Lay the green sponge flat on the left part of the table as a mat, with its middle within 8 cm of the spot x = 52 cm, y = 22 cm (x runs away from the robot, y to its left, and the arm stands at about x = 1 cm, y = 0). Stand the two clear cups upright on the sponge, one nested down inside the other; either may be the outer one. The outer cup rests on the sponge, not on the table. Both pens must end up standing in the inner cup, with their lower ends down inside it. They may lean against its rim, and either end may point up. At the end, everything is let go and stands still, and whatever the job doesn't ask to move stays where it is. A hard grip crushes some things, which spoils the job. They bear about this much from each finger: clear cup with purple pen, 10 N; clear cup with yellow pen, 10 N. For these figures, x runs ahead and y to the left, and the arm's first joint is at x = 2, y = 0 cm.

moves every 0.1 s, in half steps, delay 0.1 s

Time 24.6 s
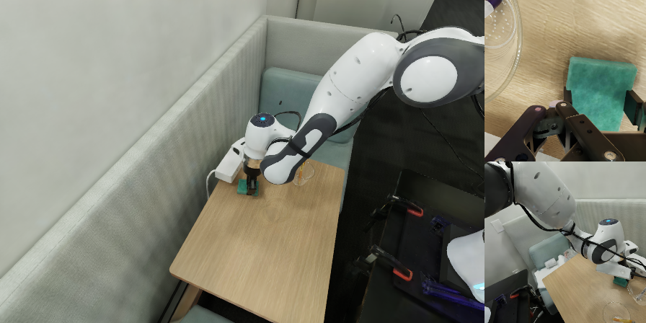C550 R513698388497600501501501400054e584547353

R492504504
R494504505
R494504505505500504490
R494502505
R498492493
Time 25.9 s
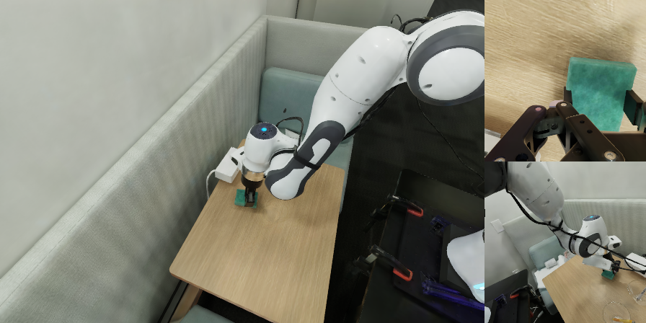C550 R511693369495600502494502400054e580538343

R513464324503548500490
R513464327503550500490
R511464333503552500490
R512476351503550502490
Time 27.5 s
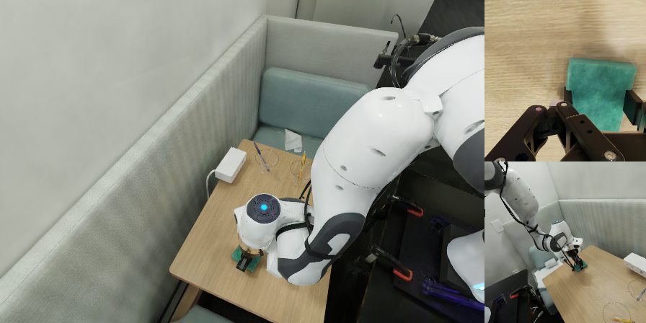C550 R511698320498600505455504411053e568536308

R502500507500506503490
R502500507500506503490
R502500507500506503490
R502500507500506503490
R502500507500506503490
R504500505
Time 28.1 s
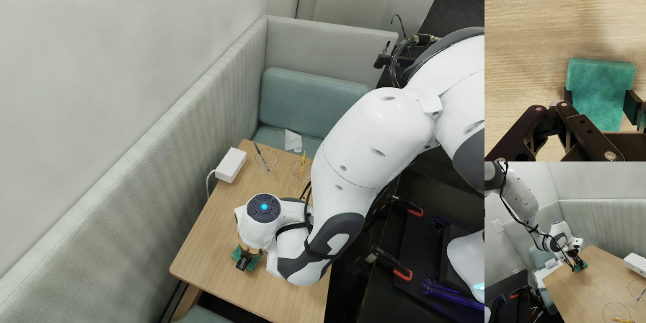C550 R511698321498600505454504411053e568536308

R504500501
R504498501
R504498501
R506498499
R506498499
R506498499
R506498499
R506498499
R506498499
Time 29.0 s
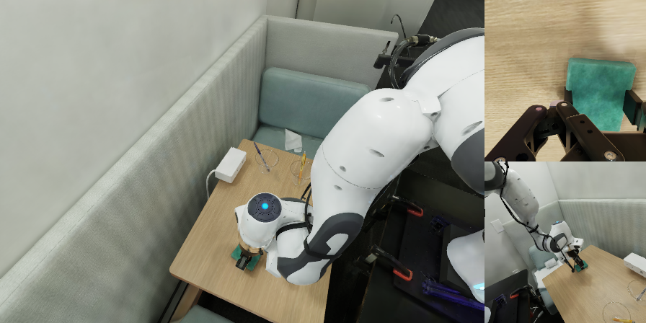C550 R511698321497600505453503412053e568537308

R506498499
R503498500
hold
hold
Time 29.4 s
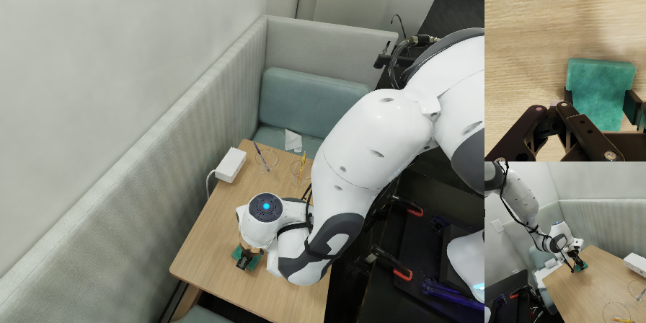C550 R511698321497600505452503412053e568537308

hold
R501496498501500498526
R501496498501500498526
R501496498500500500526
R501496498500500500520
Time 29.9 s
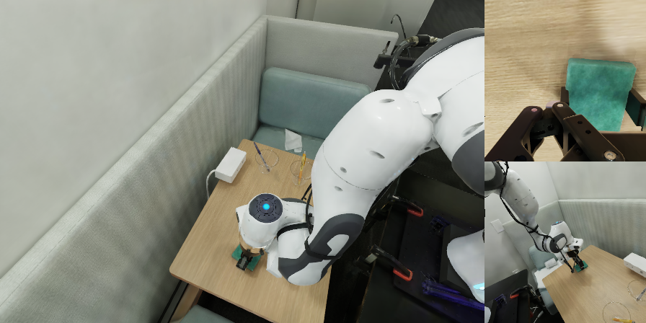C550 R511698321497600506452504412064e568537308

R500496500500500500510
hold
hold
hold
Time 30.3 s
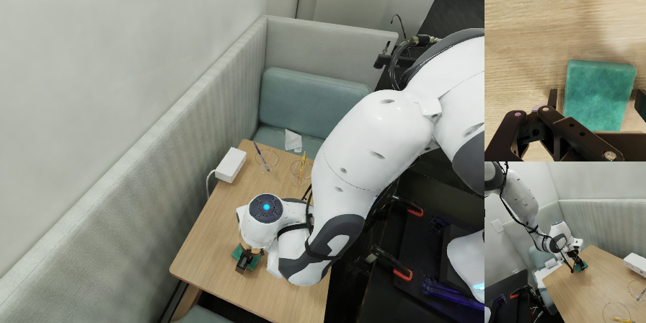C550 R511698321497600506452504412079e568536308

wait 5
R500482500
R500466500
R504434515498500499461
R509408532500502497461
R516404578498504496464
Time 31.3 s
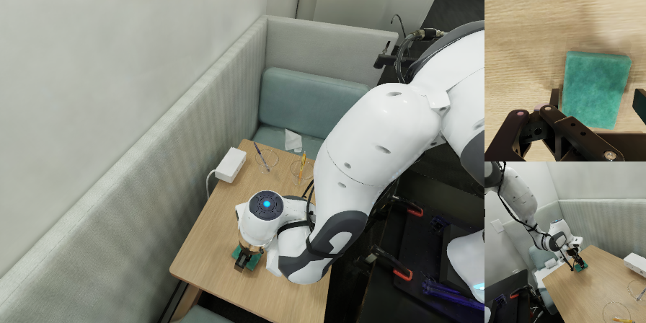C550 R510694322495600506452503412071e569533309

R526410618496506495474
R534424651495508494484
R537440666495508494494
R535450662494506495500
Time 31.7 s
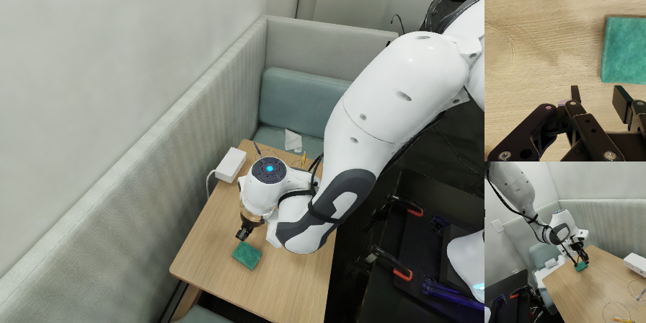C550 R511681339495600507447504415039e574524316

R530454653494506495500
R522456647492506497500
R513454648492506497500
R508454652492504497500
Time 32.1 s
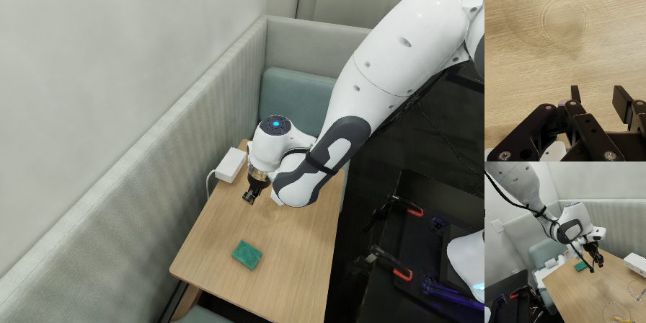C550 R516674365496600507442503419040e581520329

R509456654492506497500
R507458656492506497500
R506460658491506498500
R505462656491506498500
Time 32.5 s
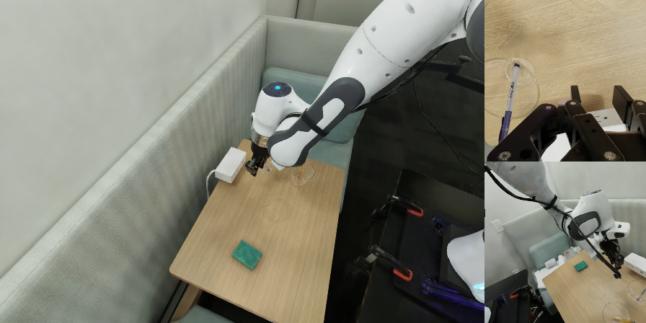C550 R519667389497600507438503422040e587519339

R502464660491506498500
R499480647491504498500
R494494634490504500500
R490522593492502501500
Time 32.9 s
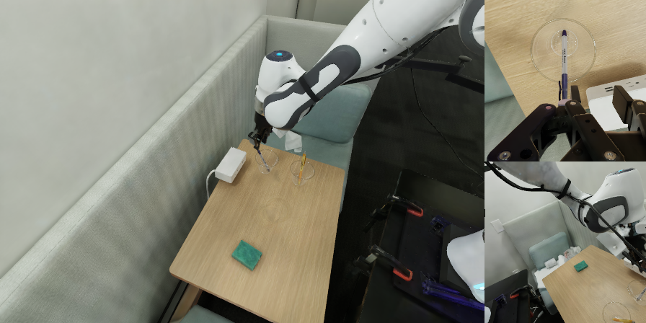C550 R522658415498600506433503426040e592521347

R487542560492502501500
R486544532493500500500
R485536514493498500500
R487524510494498501500
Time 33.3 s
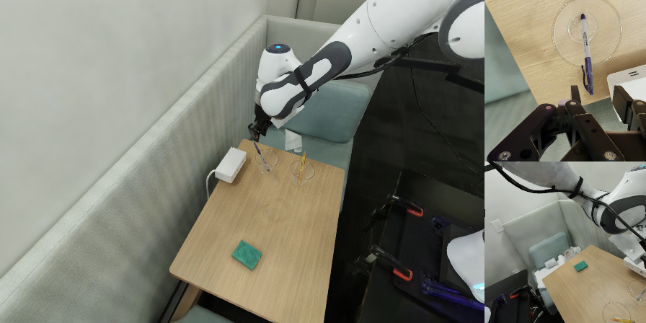C550 R522660421497600505432502427040e592525351

R490514510494498501500
R493510510
R496510509
R497512508494498498500
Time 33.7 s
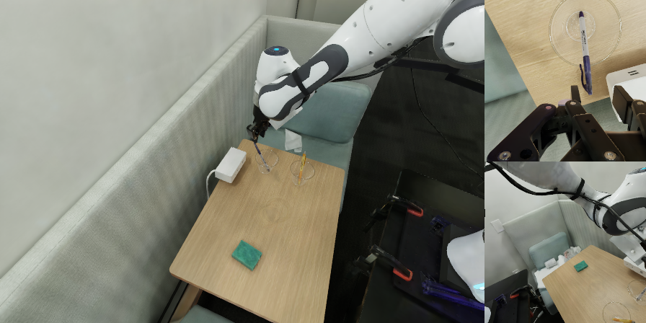C550 R521661421497600505432501427040e591527352

R497512508494498498500
R497512508496498499500
R496512509
R497512508
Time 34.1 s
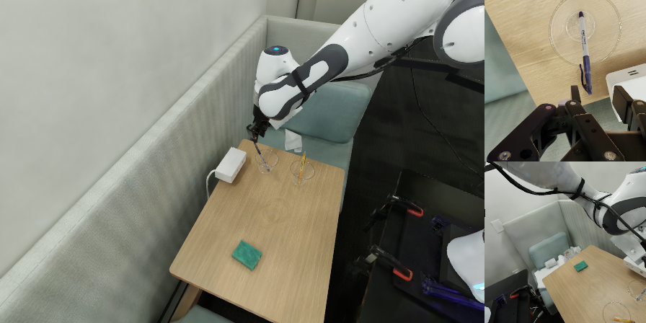C550 R521661421497600504432501427040e591527352

R497512508
R497512508
R497512508
R497512508
R497512508
R498510509
R500506507
R499502504
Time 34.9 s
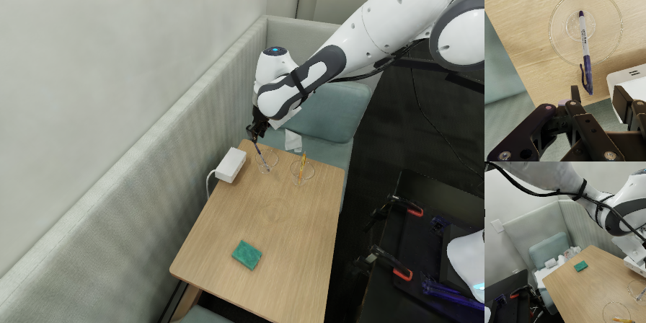C550 R520663422497600503432501427040e591529353

hold
hold
hold
hold
hold
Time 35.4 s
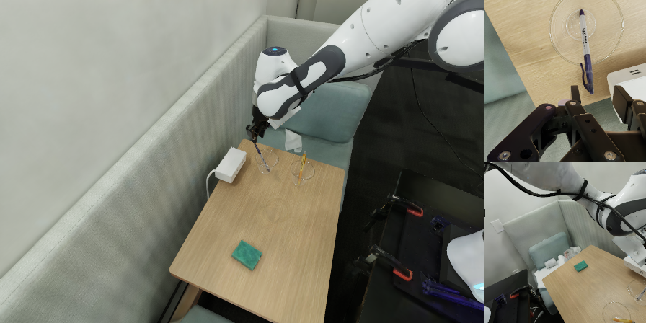C550 R520663422497600503432500427040e591529353

hold
hold
hold
hold
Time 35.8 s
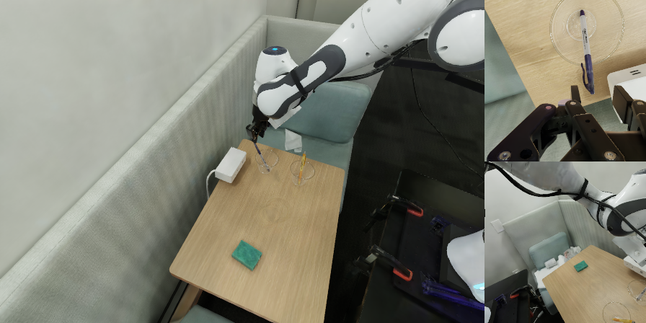C550 R520663422497600502432500426040e591529353

hold
R500512500500498500500
R500524500500496500500
R497540500500494500500
R496552502500494500500
R495558504502492501500
R492560507502492501500
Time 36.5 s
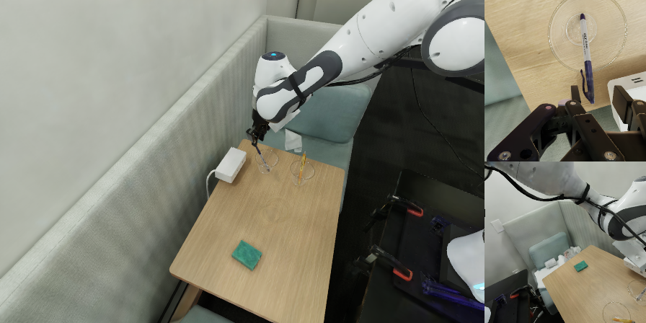C550 R521668421498600501434500424040e591533354

R491554508503494502500
R489546512505494504500
R489530514505496504461
R489516514505496504461
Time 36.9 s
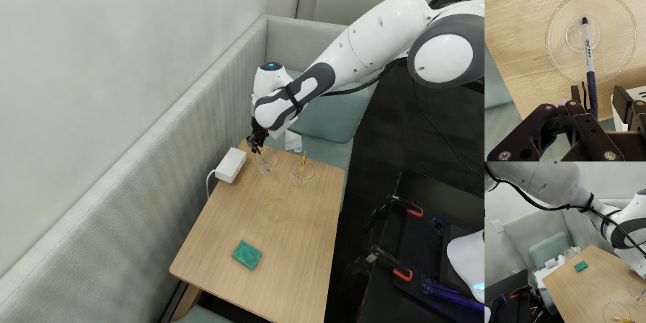C550 R521676420499600499437499423038e590538356

R490506513506498505463
R492500511506498502473
R493500510506500502483
R494500508506500502487
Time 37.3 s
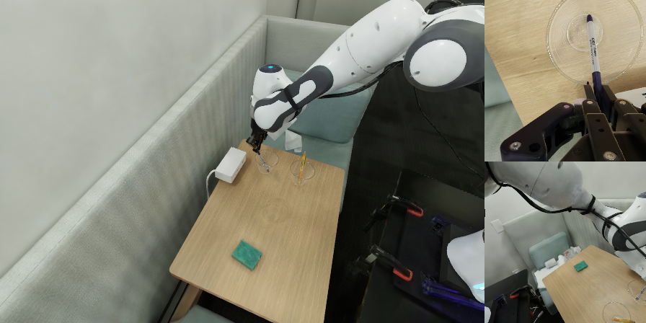C550 R520677421499600499437499422013e589540356

R495500506506498502487
R495502506506498502487
R495502506506500502490
R495502506506500502490
R495502506506500502490
R495500506506500502490
R494488508508502503490
R494474508508506503490
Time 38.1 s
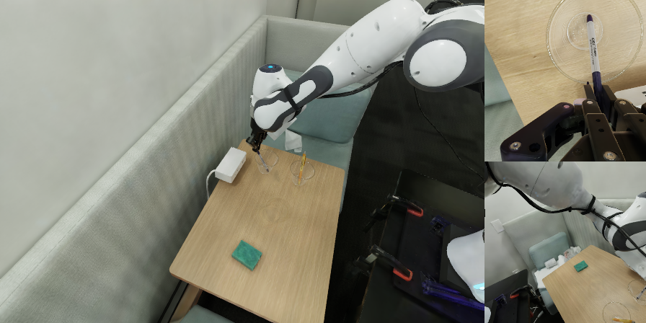C550 R520677421498600500437499422013e589540356

R493442510510516503490
R493412510512524504490
R496372509516534505490
R505342504518540506490
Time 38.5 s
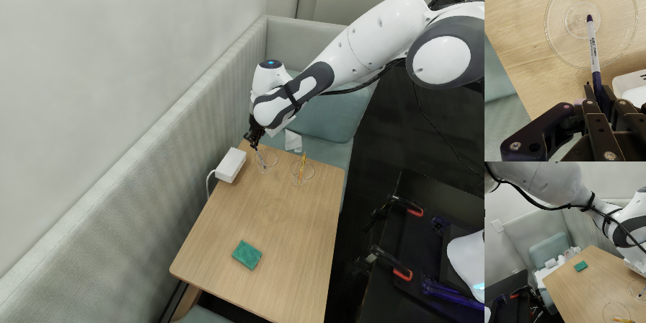C550 R517671424495600503432499426013e590537355

R537348488520546507490
R566362472520552507490
R616402452518552509490
R654434439517552508490
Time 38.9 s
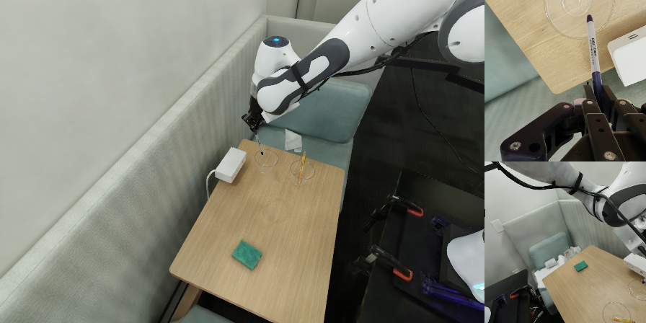C550 R517652426493599514419503442013e591523348

R683460428514546508490
R695472422512542507490
R690474418513542510490
R680472418514544511490
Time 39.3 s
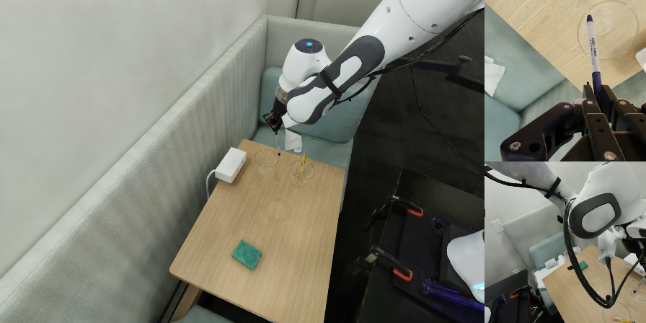C550 R539648421495597523408504460013e595510340

R647482425514544511490
R613492433514544511490
R570506447512534511490
R541516463508526509490
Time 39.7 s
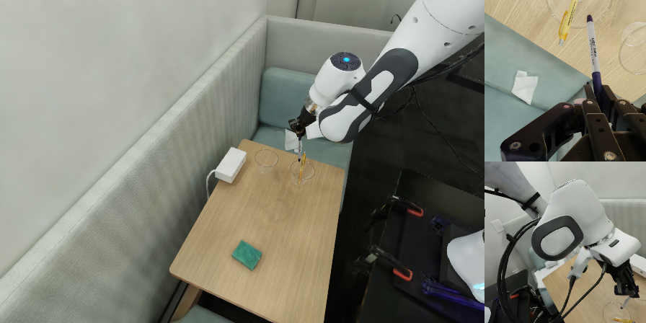C550 R558649414497595531402503479013e597503333

R524510478507518508490
R519504492505512506490
R517498498504510505490
R515496496502508504490
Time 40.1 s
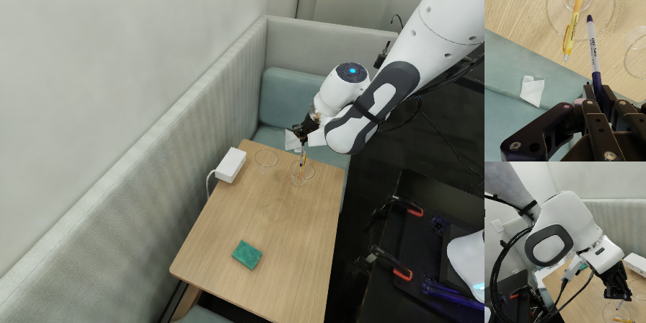C550 R560651411497594533401502486013e595504330

R515494496502506504490
R515494496503506502490
R515494496503506502490
R515494496503506502490
R514494495502506504490
R512494494502506504490
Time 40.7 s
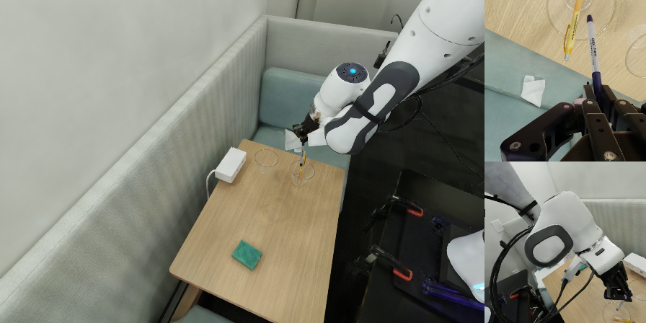C550 R561651411497594533401501487013e595504330

R510496493
R510494493
R510494493
R509494494
R509494494
R509494494
R509494494
R509494494
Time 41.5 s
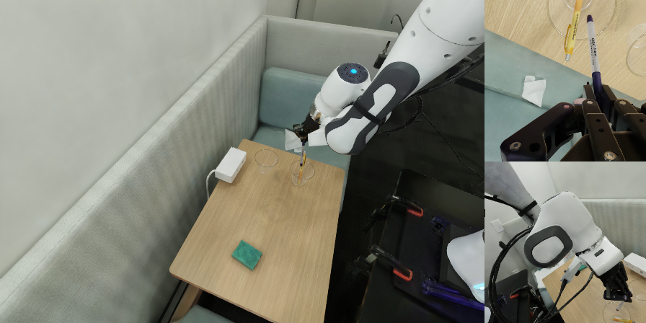C550 R561651411497594533401501488013e595504330

R509496494
R508496493
R502494494
R499494494
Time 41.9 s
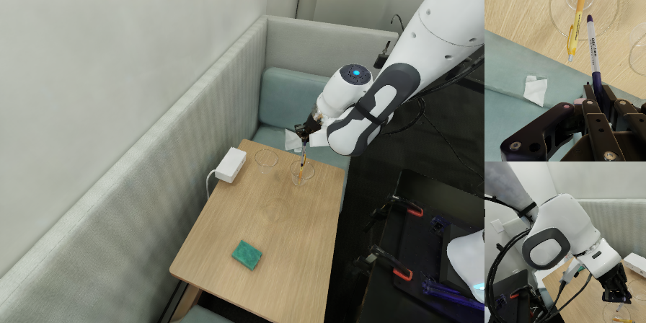C550 R562651411496594534401500489013e595504330

R498494496
R498494496
R500494497
R500494497
R497508490
R492524484
R488554479
R484582478
R486592485
